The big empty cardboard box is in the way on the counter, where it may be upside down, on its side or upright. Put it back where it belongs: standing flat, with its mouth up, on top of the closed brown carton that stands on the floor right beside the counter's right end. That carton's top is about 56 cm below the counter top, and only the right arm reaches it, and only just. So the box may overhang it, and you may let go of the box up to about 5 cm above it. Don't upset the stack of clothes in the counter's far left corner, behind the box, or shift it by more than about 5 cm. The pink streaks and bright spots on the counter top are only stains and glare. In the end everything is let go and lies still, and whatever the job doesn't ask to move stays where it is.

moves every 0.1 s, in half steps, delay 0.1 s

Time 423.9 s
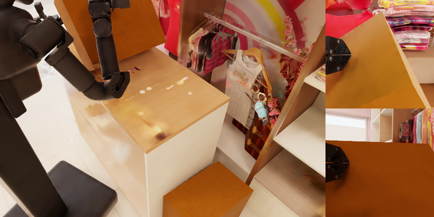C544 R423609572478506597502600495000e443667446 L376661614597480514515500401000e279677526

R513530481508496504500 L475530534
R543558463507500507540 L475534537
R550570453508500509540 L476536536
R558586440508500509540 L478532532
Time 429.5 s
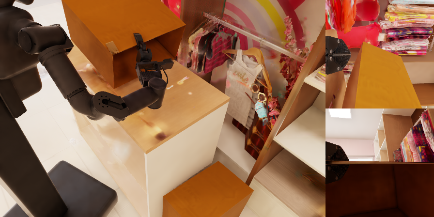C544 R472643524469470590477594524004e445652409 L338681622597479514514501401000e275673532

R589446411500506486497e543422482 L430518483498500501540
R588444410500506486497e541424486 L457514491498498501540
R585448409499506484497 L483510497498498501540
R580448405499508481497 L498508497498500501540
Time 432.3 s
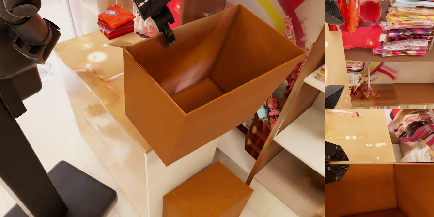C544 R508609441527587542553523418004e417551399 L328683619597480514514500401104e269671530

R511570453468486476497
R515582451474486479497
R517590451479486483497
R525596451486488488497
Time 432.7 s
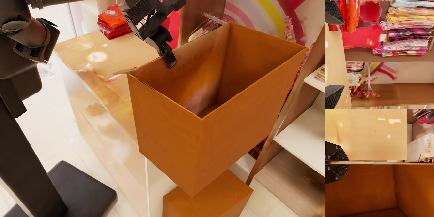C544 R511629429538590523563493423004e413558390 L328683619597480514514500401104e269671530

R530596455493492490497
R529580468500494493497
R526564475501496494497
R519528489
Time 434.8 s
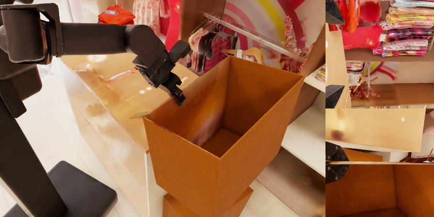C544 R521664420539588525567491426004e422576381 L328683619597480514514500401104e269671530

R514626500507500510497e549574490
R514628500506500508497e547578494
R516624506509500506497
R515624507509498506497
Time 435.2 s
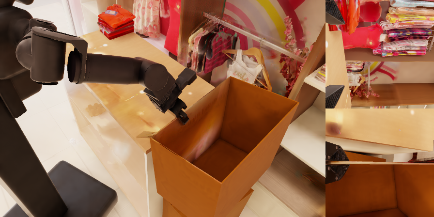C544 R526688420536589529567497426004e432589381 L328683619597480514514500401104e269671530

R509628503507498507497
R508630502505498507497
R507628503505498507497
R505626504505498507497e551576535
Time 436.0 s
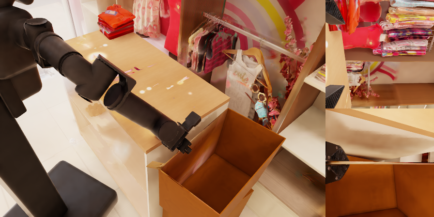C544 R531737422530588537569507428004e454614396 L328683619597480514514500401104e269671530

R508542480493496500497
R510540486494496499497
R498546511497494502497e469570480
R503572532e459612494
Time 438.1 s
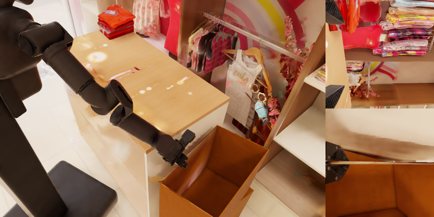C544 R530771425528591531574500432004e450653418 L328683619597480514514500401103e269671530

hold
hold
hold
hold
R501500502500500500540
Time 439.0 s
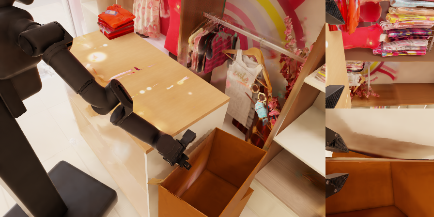C544 R531770425529591530573500431043e451653418 L328683619597480514514500401103e269671530

R494502502
R498500497
hold
R498478497
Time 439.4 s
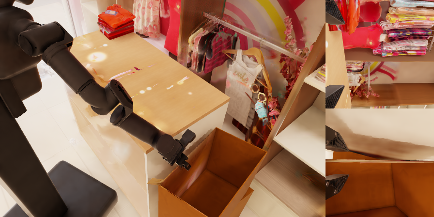C544 R530771425528591530573500432043e451651416 L328683619597480514514500401103e269671530

R495458496
R490434485
R481426484
R481412479497496502500
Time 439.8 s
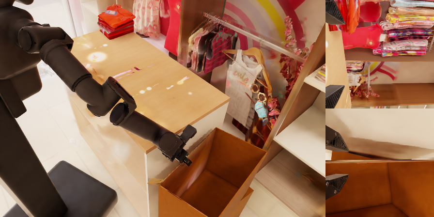C544 R531760425529590531572501430043e452640406 L328683619597480514514500401103e269671530

R482422471496496501500
R475450478492494503500
R464460483495496506500e489444471
R472458488496496505500e470466453
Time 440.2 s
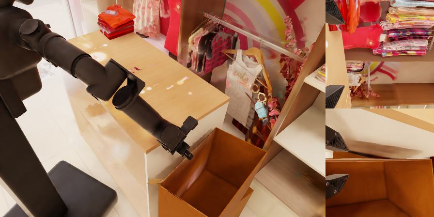C544 R528745424528591531574501432043e455619398 L328683619597480514514500401103e269671530

R489422484e450462435
R496416491
R498424497
R496460501
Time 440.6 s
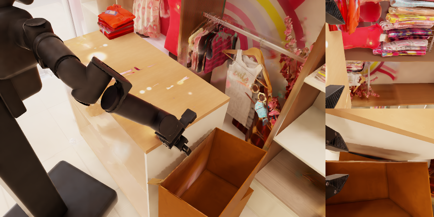C544 R527732421528591530573500432043e449613390 L328683619597480514514500401103e269671530

R498486504
R495500503
R494502502
R496502501
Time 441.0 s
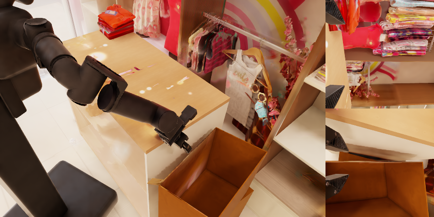C544 R527728421528591531573500432043e447611388 L328683619597480514514500401103e269671530

R496502501
hold
hold
hold
hold
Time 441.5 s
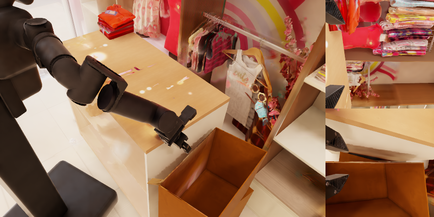C544 R526729421528591531573501432043e447611388 L328683619597480514514500401103e269671530

hold
hold
hold
hold
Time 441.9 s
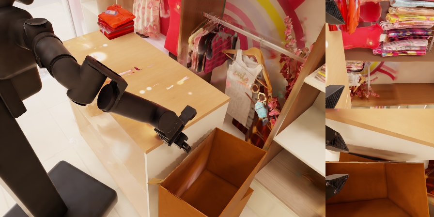C544 R526729421528591531573501432043e447611388 L328683619597480514514500401103e269671530

hold
hold
hold
hold
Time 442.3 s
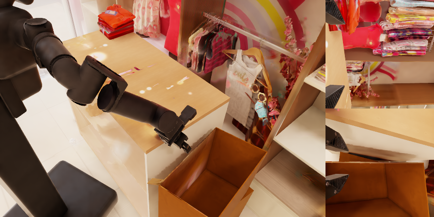C544 R526729421528591531573501432043e447611388 L328683619597480514514500401103e269671530

hold
hold
hold
hold
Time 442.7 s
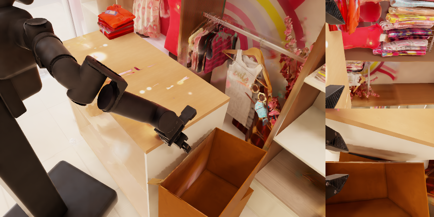C544 R526729421528591531573501432043e447611388 L328683619597480514514500401103e269671530

done
